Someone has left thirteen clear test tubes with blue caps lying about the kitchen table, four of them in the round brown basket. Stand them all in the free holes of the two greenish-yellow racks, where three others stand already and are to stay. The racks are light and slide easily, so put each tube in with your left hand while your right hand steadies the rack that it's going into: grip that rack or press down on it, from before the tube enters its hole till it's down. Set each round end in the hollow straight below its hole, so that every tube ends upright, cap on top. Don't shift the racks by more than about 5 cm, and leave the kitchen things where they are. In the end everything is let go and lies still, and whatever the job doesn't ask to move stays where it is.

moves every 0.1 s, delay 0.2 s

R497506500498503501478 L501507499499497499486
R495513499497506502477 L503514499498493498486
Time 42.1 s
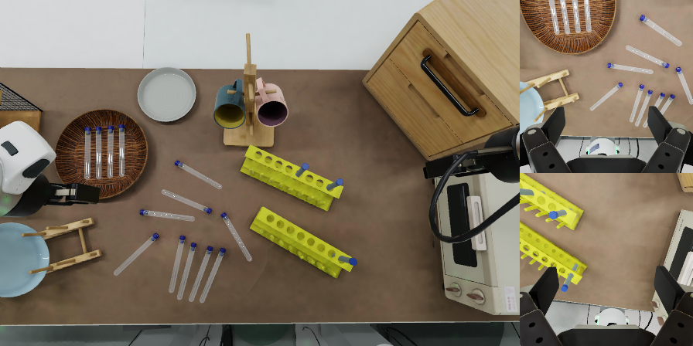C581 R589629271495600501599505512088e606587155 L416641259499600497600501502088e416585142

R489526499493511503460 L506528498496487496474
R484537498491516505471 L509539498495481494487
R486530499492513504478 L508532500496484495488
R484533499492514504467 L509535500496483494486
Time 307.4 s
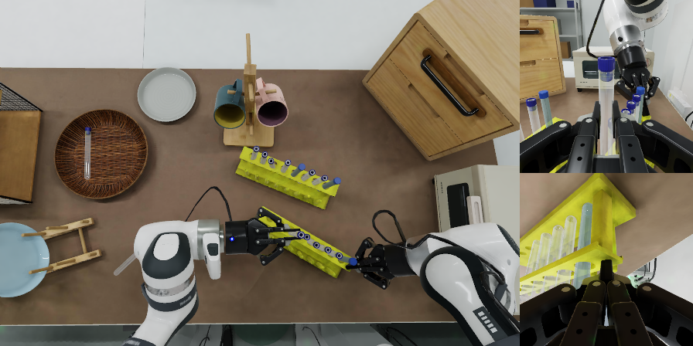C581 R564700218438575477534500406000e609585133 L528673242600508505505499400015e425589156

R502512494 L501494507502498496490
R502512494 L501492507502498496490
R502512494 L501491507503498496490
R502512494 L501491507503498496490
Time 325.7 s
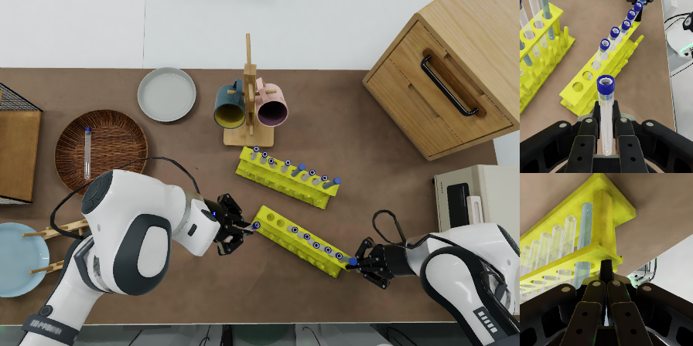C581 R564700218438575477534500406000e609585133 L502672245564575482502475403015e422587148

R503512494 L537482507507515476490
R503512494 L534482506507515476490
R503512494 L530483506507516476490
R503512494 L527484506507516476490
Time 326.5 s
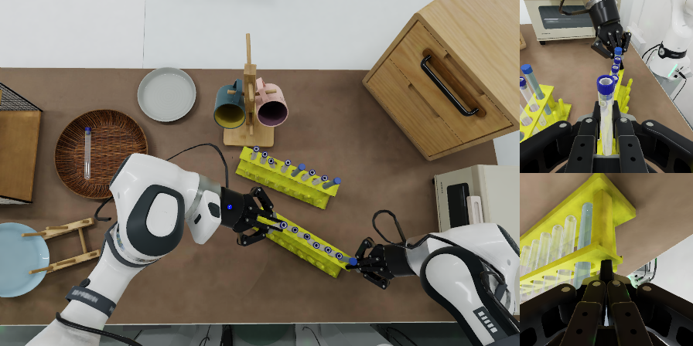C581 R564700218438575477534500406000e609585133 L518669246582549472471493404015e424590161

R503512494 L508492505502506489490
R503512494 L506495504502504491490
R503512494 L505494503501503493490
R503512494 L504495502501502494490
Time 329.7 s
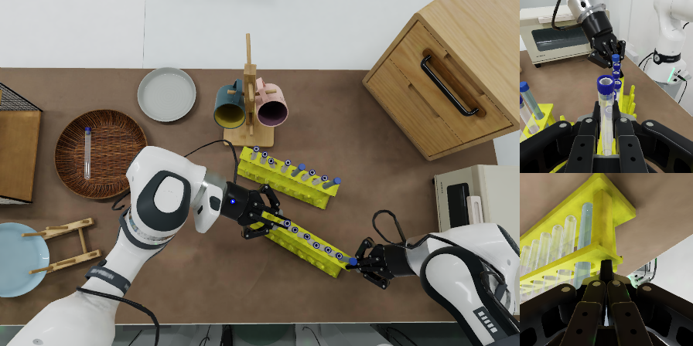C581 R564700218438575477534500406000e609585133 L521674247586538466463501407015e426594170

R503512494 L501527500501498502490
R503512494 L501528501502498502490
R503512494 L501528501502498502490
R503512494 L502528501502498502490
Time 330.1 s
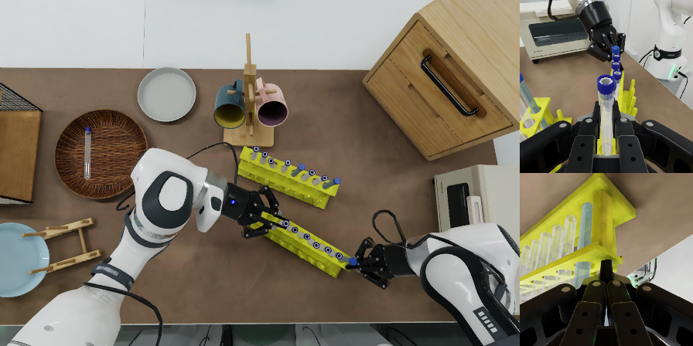C581 R564700218438575477534500406000e609585133 L521679247586538465462500407015e426596172

R503512494 L502528500502497502490
R503512494 L502522500502497502490
R503512494 L501520500502498503490
R503512494 L501518500502498503490
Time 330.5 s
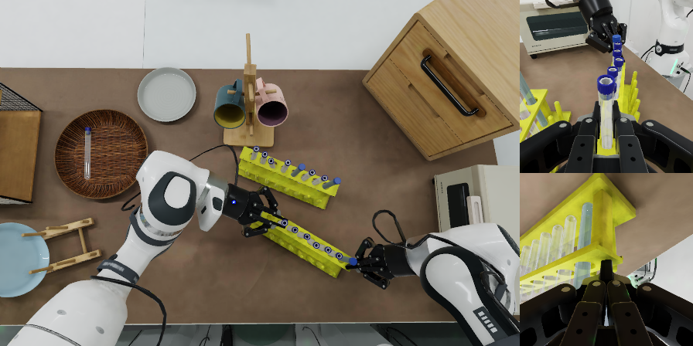C581 R564700218438575477534500406000e609585133 L521686247586538465463500407015e427597175

R503512494 L501517500502498503490
R503512494 L500517500502498503490
R503512494 L500517499502499503490
R503512494 L500517499502499504490
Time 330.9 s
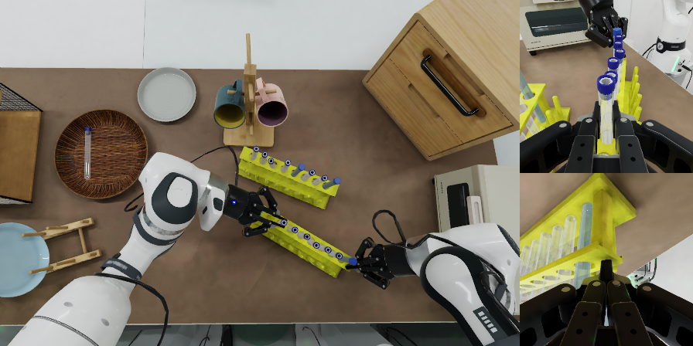C581 R564700218438575477534500406000e609585133 L521689248586538465463500407015e427598176

R503512494 L500516499502499504490
R503512494 L500516500502498504490
R503512494 L500514499502499504490
R503512494 L500512499502499504490
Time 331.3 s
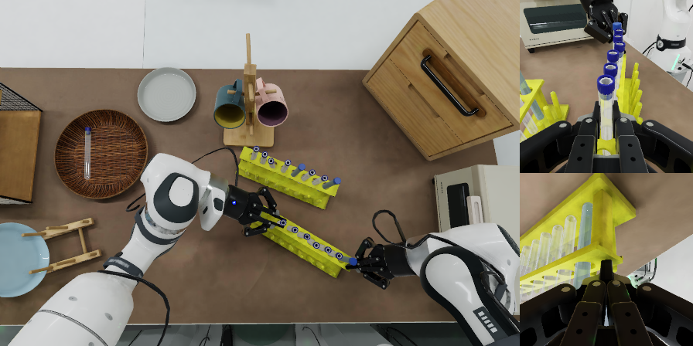C581 R564700218438575477534500406000e609585133 L521691248586538465462500407015e427599177

R503512494 L500510499502499504490
R503512494 L500509499502499504490
R503512494 L500508499502499504490
R503512494 L500508499502499504490
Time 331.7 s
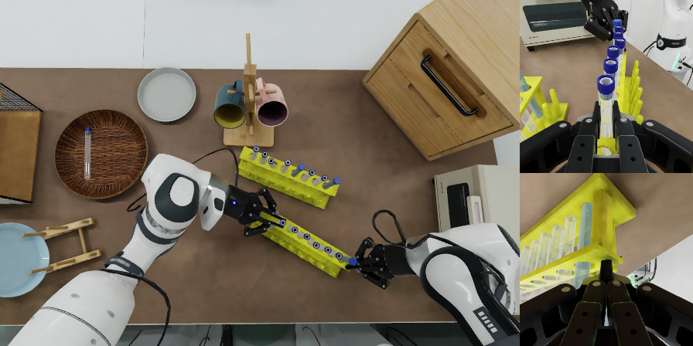C581 R564700218438575477534500406000e609585133 L521692247586538465463500407015e427600178

R503512494 L500507499502499503490
R503512494 L499506498502499503490
R503512494 L498506498
R503512494 L497506499
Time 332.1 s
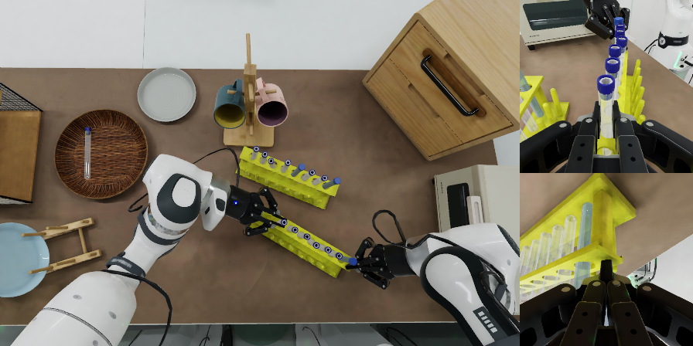C581 R564700218438575477534500406000e609585133 L522693248585539466463500407015e428599177

R503512494 L496506499
R503512494 L496506499
R503512494 L496506500
R503512494 L496506500
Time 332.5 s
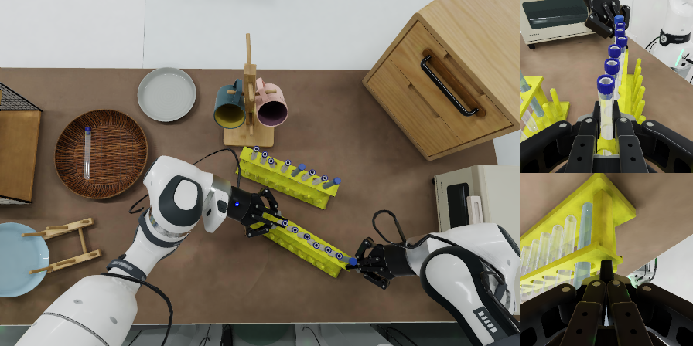C581 R564700218438575477534500406000e609585133 L522693247585541467463501407015e428599176

R503512494 L496506500
R503512494 L496506500
R503512494 L495504500
R503512494 L495502500
R503512494 L495502500
R503512494 L495502500
R503512494 L496502499499500501514
R503512494 L496502499499500501508
R503512494 L493499501499500500508
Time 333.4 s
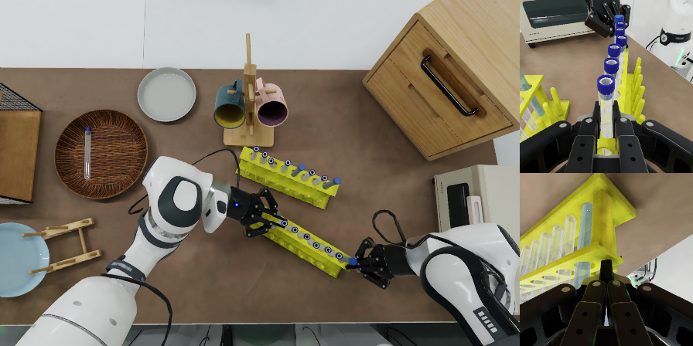C581 R564700218438575477534500406000e609585133 L521693247585541467464501407015e428599176

R503512494 L493491501
R503512494 L493481504
R503512494 L491475505
R503512494 L488471504499502497500
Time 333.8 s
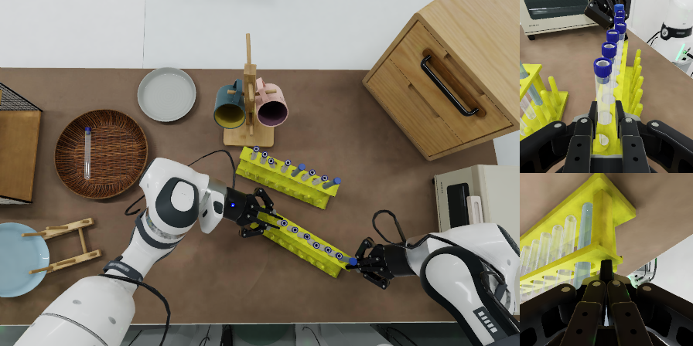C581 R564700218438575477534500406000e609585133 L518696248584543469465500406023e427598176

R503512494 L484468503499502497500
R503512494 L475465504498503496500
R503512494 L467463505497502496500
R503512494 L473467503497502496500
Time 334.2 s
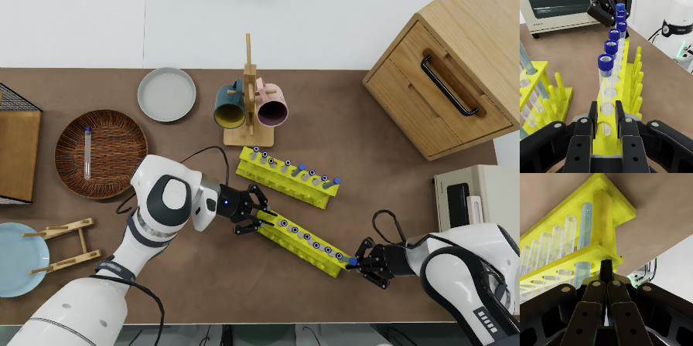C581 R564700218438575477534500406000e609585133 L513693250584545470465502406023e426597175

R503512494 L470469505496501498500
R503512494 L468471506496501499500
R503512494 L464471507496501499500
R503512494 L459472511495498502500
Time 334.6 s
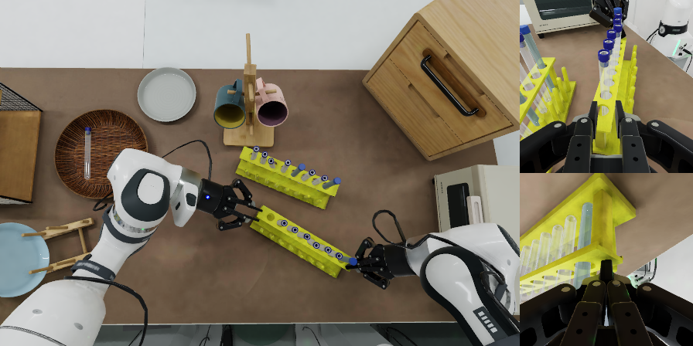C581 R564700218438575477534500406000e609585133 L502689253584545470466501406023e423596173

R503512494 L457474513494496504500
R503512494 L458475514494495506500
R503512494 L473476508494497504500
R503512494 L474478509494496505500
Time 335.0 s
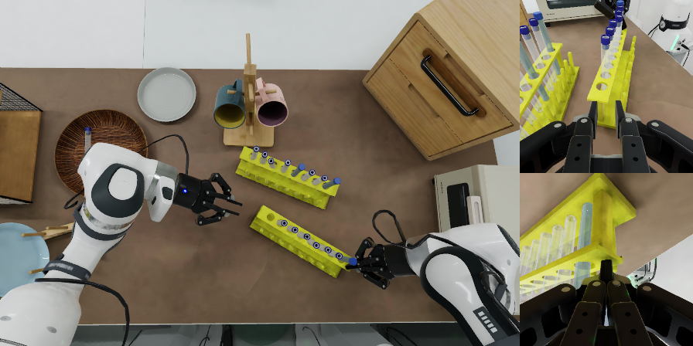C581 R564700218438575477534500406000e609585133 L488687258583550474472497404023e420595171

R503512494 L471480510493494506500
R503512494 L464482514493492508500
R503512494 L473483511495494505500
R503512494 L472485513495493506500
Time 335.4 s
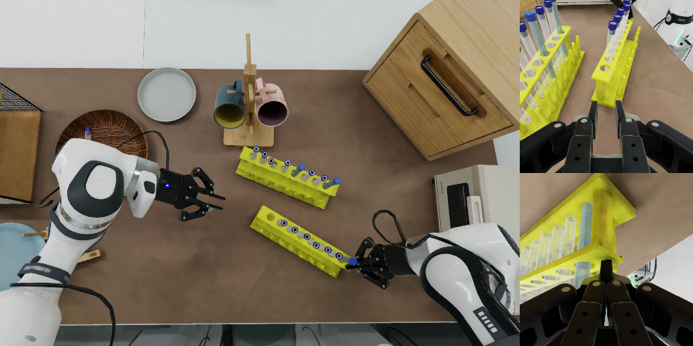C581 R564700218438575477534500406000e609585133 L478686261580556478479491403023e418593169

R503512494 L471487515495492507500
R503512494 L465489519494490509500
R503512494 L475488515496492507500
R503512494 L473489516496492507500
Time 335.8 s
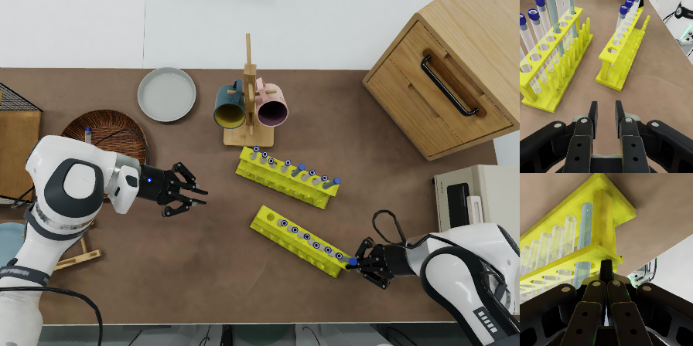C581 R564700218438575477534500406000e609585133 L467686265576562482489486402023e416593168

R503512494 L471491517495491508500
R503512494 L465492520494489509500
R503512494 L474491516496492506500
R503512494 L473492517496491506500
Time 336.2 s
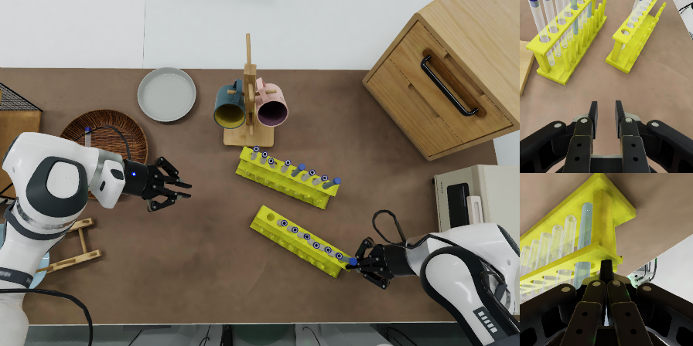C581 R564700218438575477534500406000e609585133 L457687269571569487500482402023e415592167

R503512494 L471494518495490507500
R503512494 L465496521494489508500
R503512494 L475494517495492505500
R503512494 L474496519495491506505
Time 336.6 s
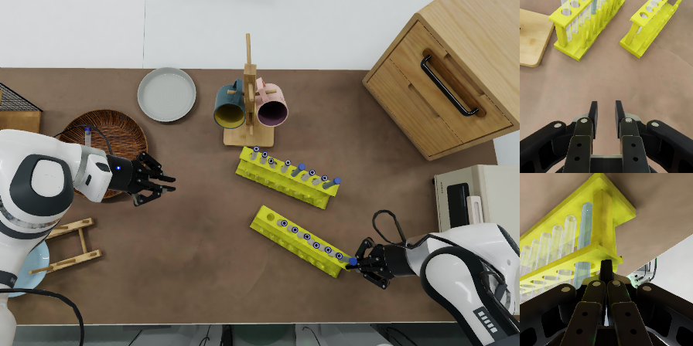C581 R564700218438575477534500406000e609585133 L446688273566575492512480403023e414592167

R503512494 L471499521495490507505
R503512494 L466502525494488508505
R503512494 L462504526494487508500
R503512494 L460505527493486508500
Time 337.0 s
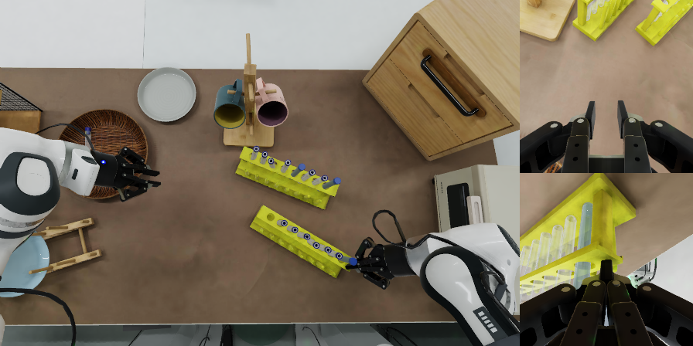C581 R564700218438575477534500406000e609585133 L436689277560580497524478405028e413593168

R503512494 L463506526493487508500
R503512494 L463507527493486508500
R503512494 L463508528493485509500
R503512494 L468507526494486508500
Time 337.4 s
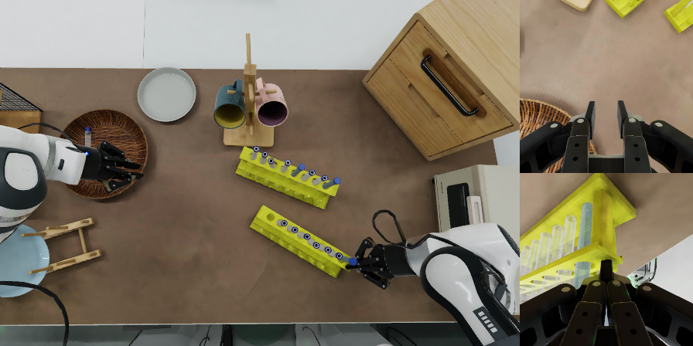C581 R564700218438575477534500406000e609585133 L423692282552586501540477411028e412594171

R503512494 L467508526493485508506
R503512494 L466509526492484508506
R503512494 L472507523493486507505
R503512494 L471509524493485507500
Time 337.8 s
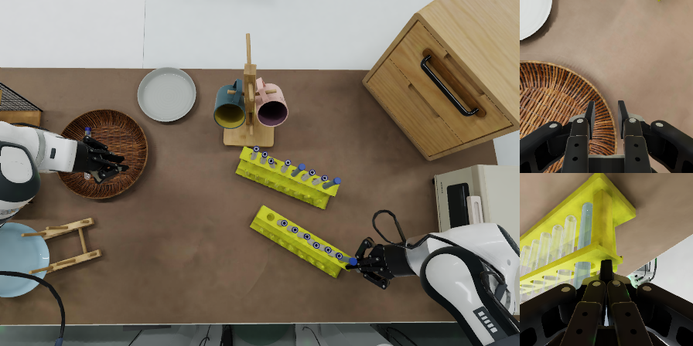C581 R564700218438575477534500406000e609585133 L411695288542590504555478420034e411596175

R503512494 L470511525492483508500
R503512494 L477509521493486507500
R503512494 L476510522492485507500
R503512494 L474512523491483508500e495520526
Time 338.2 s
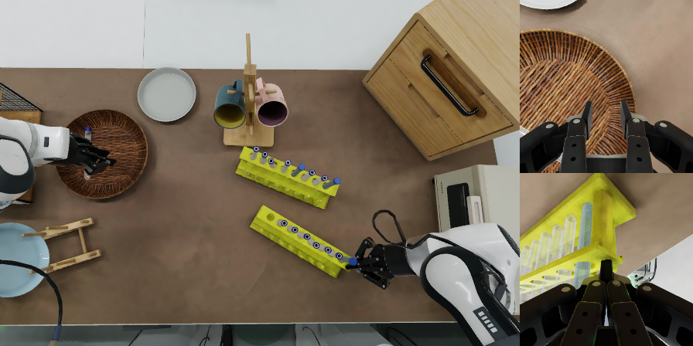C581 R564700218438575477534500406000e609585133 L400699292534594505569479430034e411599179

R503512494 L471514525490480510500e496523529
R503512494 L469516525490478510500
R503512494 L470516525489477509500
R503512494 L471517523489476509500
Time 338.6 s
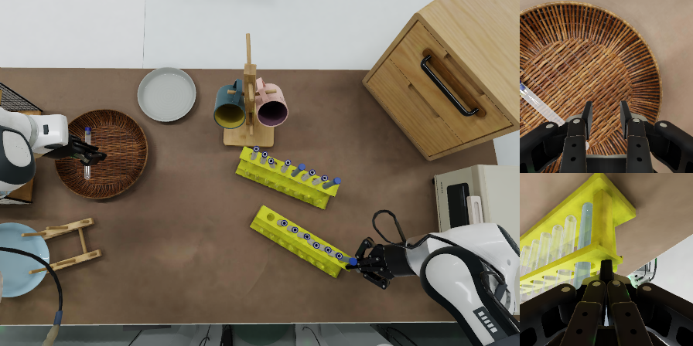C581 R564700218438575477534500406000e609585133 L391703297522597503582483446034e411603184

R503512494 L474516521488476509500
R503512494 L478516518486477509500
R503512494 L482514515485477508500
R503512494 L485512513485478508500
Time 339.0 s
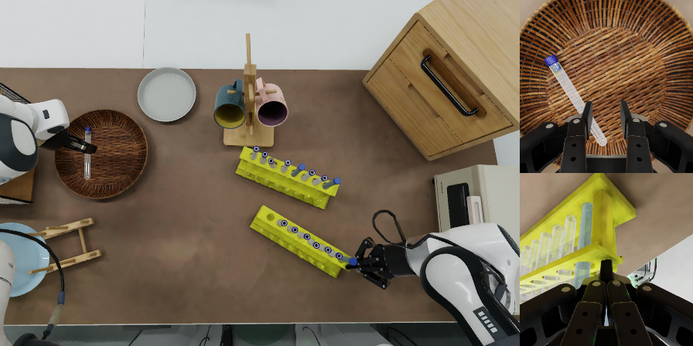C581 R564700218438575477534500406000e609585133 L382708302512599500594489468034e410610191

R503512494 L491509510487483505500
R503512494 L493508508487485505500
R503512494 L495507506488486504500
R503512494 L495506505488486504500
